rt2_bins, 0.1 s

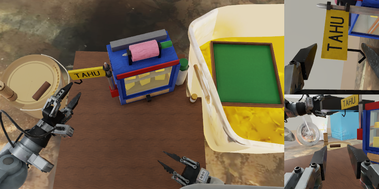R 231 15 139, 48 87 14, 87 -48 0, 33. L 406 298 266, 86 -50 5, -3 -15 -99, 67. Camera 94 79 969, 40 1 -92, 4 -100 0

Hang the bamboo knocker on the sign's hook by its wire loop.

0 128 128 128 128 128 128 170 130 142 122 113 134 138 80
